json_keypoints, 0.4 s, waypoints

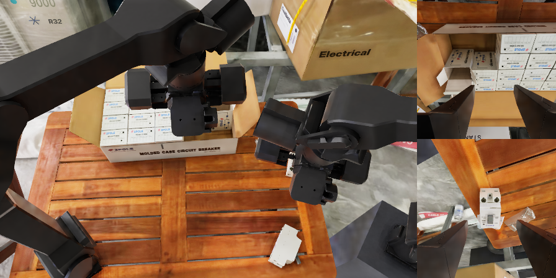R 161 -121 83, 32 -11 -94, 32 95 0, 54. L 244 96 177, 34 1 -94, -2 100 0, 44. Camera -111 80 636, 51 -3 -86, -5 -100 1
{"right": {"points": [121.9, -108.0, 196.0, 148.6, -156.1, 83.1, 172.6, -86.1, 83.2]}, "left": {"points": [202.4, 95.1, 289.2, 243.1, 128.2, 176.6, 244.5, 64.5, 176.4]}}

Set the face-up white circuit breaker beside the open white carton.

{"right": {"points": [139.6, -116.0, 136.8, 168.3, -159.7, 23.9, 189.1, -97.0, 24.2]}, "left": {"points": [203.6, 95.6, 288.8, 243.9, 128.7, 176.2, 245.2, 65.0, 175.9]}}
